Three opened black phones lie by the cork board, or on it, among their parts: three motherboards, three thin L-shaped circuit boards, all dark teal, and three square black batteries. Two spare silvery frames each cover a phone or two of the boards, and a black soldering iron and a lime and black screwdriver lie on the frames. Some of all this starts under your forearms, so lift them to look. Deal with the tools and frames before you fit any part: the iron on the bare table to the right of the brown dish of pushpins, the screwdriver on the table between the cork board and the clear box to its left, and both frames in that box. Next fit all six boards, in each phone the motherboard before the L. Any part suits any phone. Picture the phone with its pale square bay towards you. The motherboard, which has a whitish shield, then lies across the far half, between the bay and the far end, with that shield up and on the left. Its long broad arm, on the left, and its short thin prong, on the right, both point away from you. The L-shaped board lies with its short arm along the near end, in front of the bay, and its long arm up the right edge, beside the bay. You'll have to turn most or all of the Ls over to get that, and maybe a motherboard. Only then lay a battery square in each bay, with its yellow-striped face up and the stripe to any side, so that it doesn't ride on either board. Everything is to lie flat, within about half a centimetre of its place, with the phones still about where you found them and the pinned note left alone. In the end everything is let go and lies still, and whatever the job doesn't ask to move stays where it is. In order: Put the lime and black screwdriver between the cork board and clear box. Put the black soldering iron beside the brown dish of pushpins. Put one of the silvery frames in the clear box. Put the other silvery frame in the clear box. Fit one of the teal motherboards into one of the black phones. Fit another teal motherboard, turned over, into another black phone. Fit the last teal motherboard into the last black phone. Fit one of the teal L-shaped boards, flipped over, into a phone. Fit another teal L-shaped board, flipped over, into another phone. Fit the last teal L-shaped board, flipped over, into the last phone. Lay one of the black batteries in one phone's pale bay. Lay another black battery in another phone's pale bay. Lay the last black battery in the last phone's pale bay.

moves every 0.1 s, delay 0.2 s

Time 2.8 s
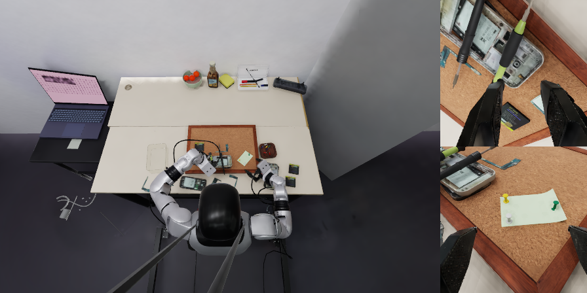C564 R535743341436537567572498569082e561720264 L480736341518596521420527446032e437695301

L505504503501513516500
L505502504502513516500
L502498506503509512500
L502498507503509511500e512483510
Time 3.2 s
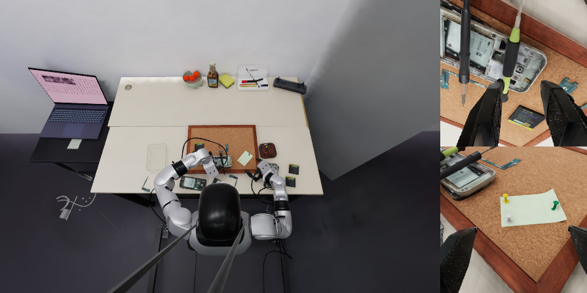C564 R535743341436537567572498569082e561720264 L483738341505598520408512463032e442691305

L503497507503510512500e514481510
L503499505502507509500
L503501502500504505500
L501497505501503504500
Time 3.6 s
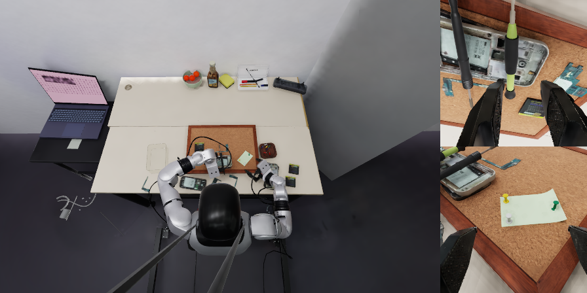C564 R535743341436537567572498569082e561720264 L484738342495597523403501474032e445688307

L503495506502502503500
L502494506e504490503
L500494506e501491502
L500494505
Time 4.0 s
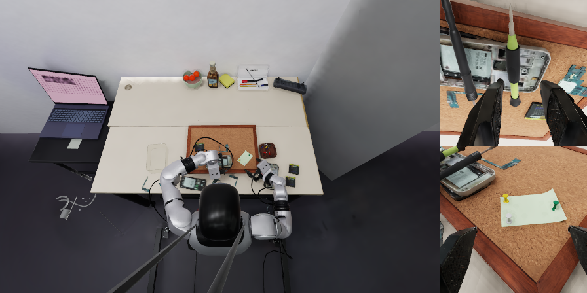C564 R535743341436537567572498569082e561720264 L484739342492597522403497477032e447687308

L500495505
L500494505
L500494505
L501496503
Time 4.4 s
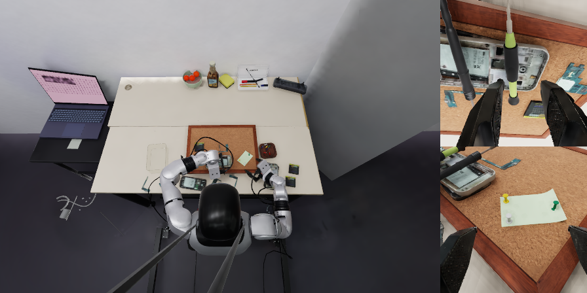C564 R535743341436537567572498569082e561720264 L484738342491597523403497477032e448686309

L501497502
hold
hold
hold
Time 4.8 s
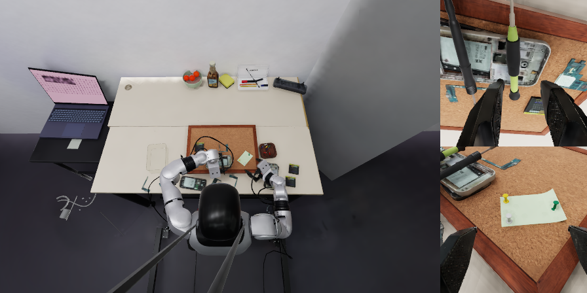C564 R535743341436537567572498569082e561720264 L484737343492597524403498476032e448686309

hold
L500503502
L501507504
L502513507
L503519508500500500500
L500519507
L499517504
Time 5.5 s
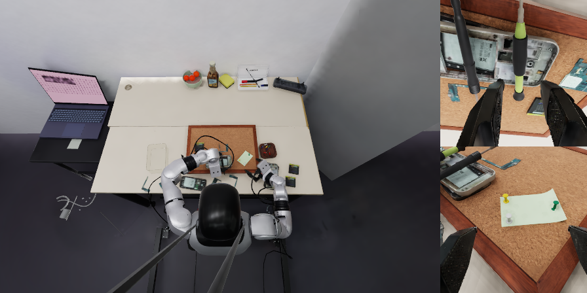C564 R535743341436537567572498569082e561720264 L485740345494597524403500475032e449686309

L498512501
L498510499
L498507499500501502468e502498501
L499505498500501502468e502497501
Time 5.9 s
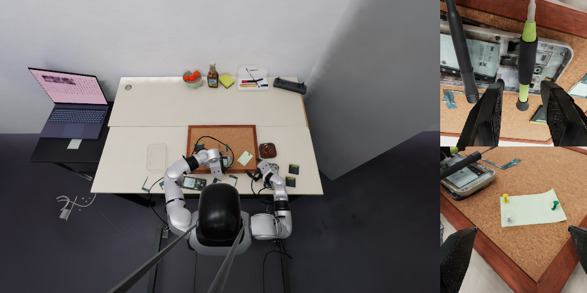C564 R535743341436537567572498569082e561720264 L485743346494597524403500474032e451688309

L499504498499500502482
L500504497499500501489
L499504498499501501489
L500503497499501500489
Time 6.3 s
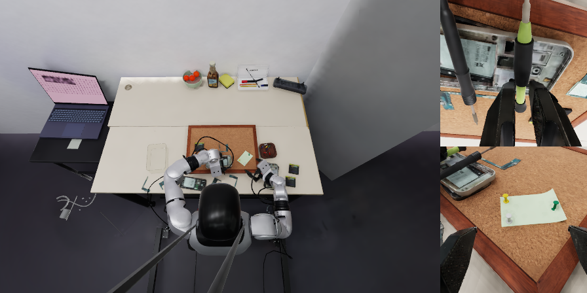C564 R535743341436537567572498569082e561720264 L485744347492597525403499474011e451687309

L500498498
L500493498
L499484498
L500475500
L501479502
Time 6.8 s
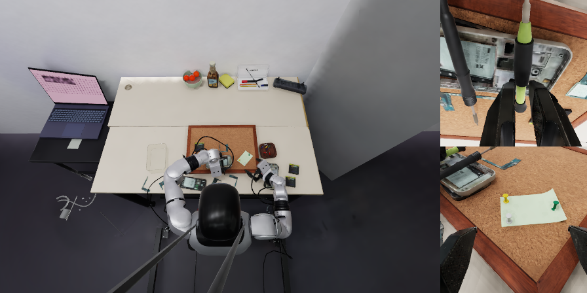C564 R535743341436537567572498569082e561720264 L484742346492597523403498474011e451686310

L502488501
L501494501
L501495502
L500495502
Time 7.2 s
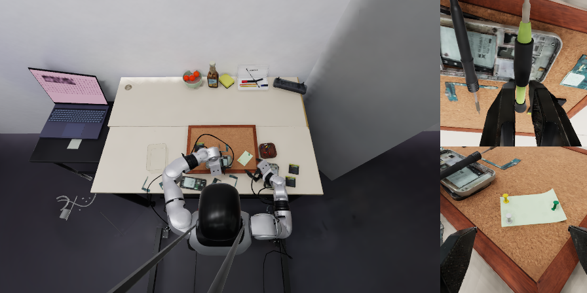C564 R535743341436537567572498569082e561720264 L485739346492597523403498475011e451684310

L500495502
L501496502
L501498501
hold
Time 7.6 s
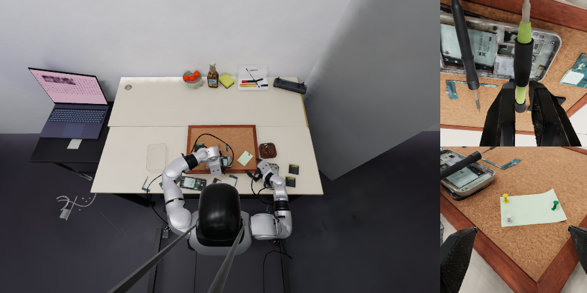C564 R535743341436537567572498569082e561720264 L485738346493597524403499475011e450684310

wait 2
L493500500500501500490
L486500500500502500490
L474500500500505500490
L466501499500507500490
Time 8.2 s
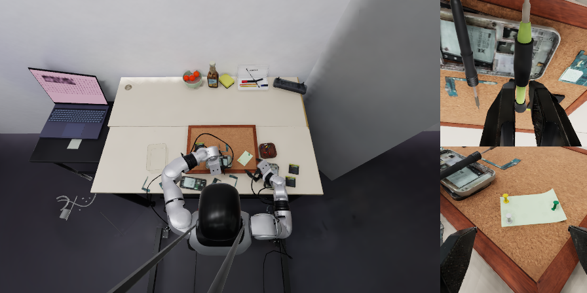C564 R535743341436537567572498569082e561720264 L482737347492597524403499474011e448683309

L469502499500507501490
L469504499500508501490
L466505498500508501490
L460506498499507501490
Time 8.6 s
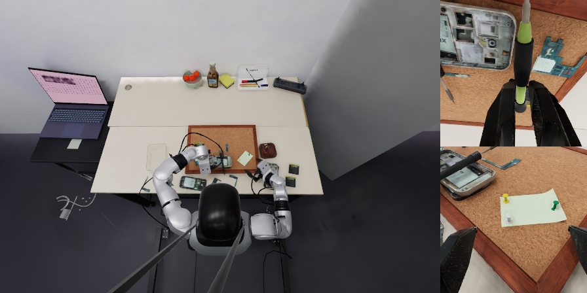C564 R535743341436537567572498569082e561720264 L473736347496597525402501481011e440681306

L459509498499507501490
L459512498499508501490
L458513498499507502490
L458516498498507503490
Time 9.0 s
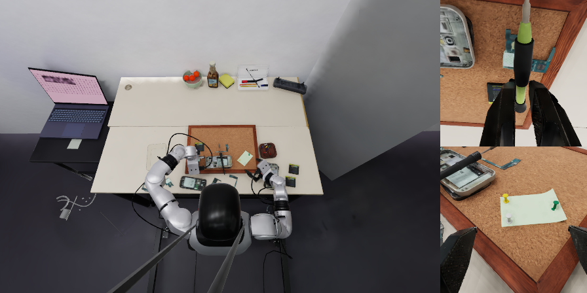C564 R535743341436537567572498569082e561720264 L459738347498597526401501489011e435680302

L457518498498506503490
L460517497498505503490
L464519496498504503490
L469522496498503502490
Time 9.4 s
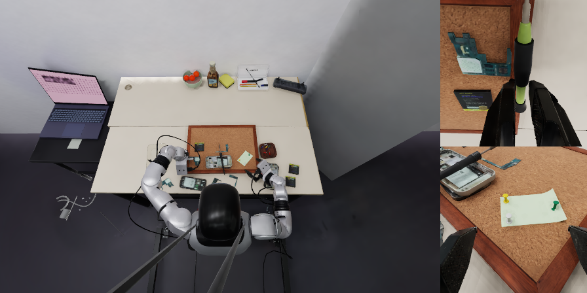C564 R535743341436537567572498569082e561720264 L447742348500597526400501497011e432681300

L477518496498502503490
L486516496499501503490
L493516496
L495515497
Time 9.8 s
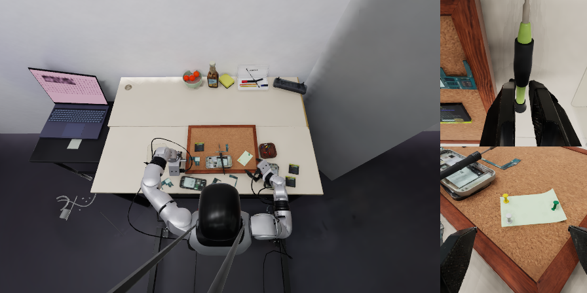C564 R535743341436537567572498569082e561720264 L441746348501597526400501500011e432682300

L496511497
L494507497
L494506496
L494506496498500502516
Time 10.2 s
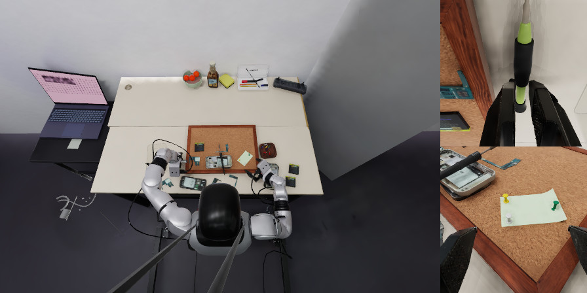C564 R535743341436537567572498569082e561720264 L441749348501597526400501501011e432683300

L495505496498500502516
L494505496498500502513
L496504496
L497503497
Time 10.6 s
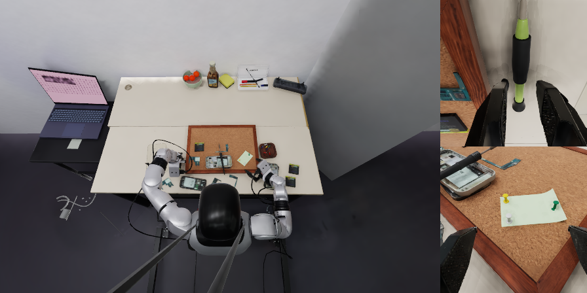C564 R535743341436537567572498569082e561720264 L440750348500597525400500501026e432684300

L499502498
hold
L500495500
L500489500
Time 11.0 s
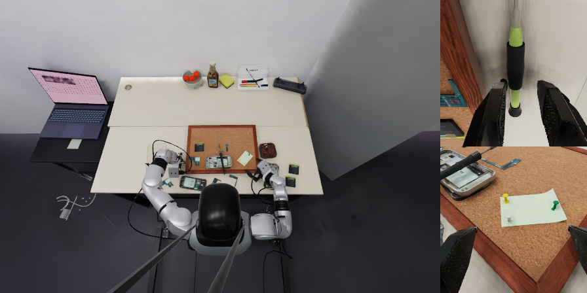C564 R535743341436537567572498569082e561720264 L439750347499597525400499501026e432683300

L501480500
L501474501
L504480501
L504490501
